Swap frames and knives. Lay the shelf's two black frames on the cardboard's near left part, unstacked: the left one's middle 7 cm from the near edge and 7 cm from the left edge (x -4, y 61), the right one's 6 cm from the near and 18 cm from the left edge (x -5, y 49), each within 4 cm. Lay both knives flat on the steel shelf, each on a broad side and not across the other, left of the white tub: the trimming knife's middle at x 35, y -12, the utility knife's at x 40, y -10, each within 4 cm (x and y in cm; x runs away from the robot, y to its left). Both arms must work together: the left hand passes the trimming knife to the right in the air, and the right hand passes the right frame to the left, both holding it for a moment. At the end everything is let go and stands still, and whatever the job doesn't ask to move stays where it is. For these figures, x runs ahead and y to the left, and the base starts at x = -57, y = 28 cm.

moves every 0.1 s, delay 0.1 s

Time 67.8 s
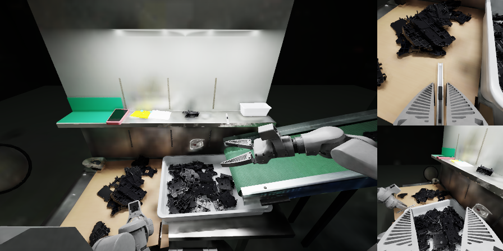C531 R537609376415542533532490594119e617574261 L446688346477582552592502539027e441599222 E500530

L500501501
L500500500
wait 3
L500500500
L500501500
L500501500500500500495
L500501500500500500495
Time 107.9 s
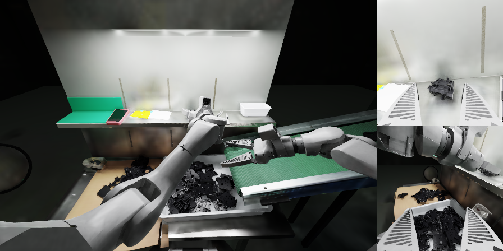C531 R537609376415542533532490594119e617574261 L507590442480524595597518516106e460579304 E500530

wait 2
L499502503500499500495
L498504507501499499495
L497505512503498499494
L497506514503498499500
L499506512503499499500
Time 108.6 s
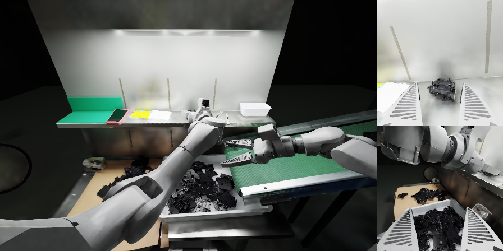C531 R537609376415542533532490594119e617574261 L506593446478522595597516519100e461577305 E500530

L499503510
L499503508501499499500
L500501507
L499501506
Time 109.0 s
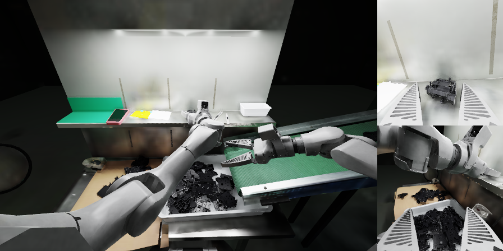C531 R537609376415542533532490594119e617574261 L506595449477521595597514520100e462575306 E500530

L499500504
L499501505
L499502506
L499502505
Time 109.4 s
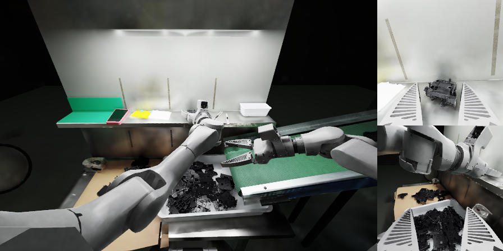C531 R537609376415542533532490594119e617574261 L505595451477520595597514521100e462574307 E500530

L499502502
hold
L500502500500500500495
L500501500500500500495
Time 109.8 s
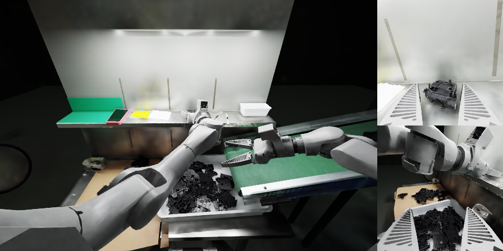C531 R537609376415542533532490594119e617574261 L505595452477520595597514521097e462573308 E500530

L500501500500500500494
L500501500500500500494
L500501500500500500494
L500501500500500500494
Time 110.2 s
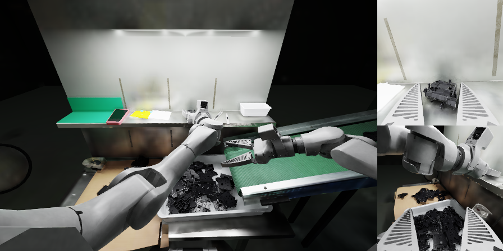C531 R537609376415542533532490594119e617574261 L505595452477520595597514521089e462573308 E500530

L500501500500500500494
L500500500500500500494
L500500500500500500494
L500500500500500500494
